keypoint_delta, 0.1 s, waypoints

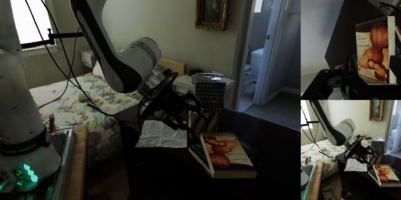R 136 353 525, 74 61 -28, -61 78 8, 67. Camera 525, -2 44 90, 100 6 0

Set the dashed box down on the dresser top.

R502416482487533510478513518
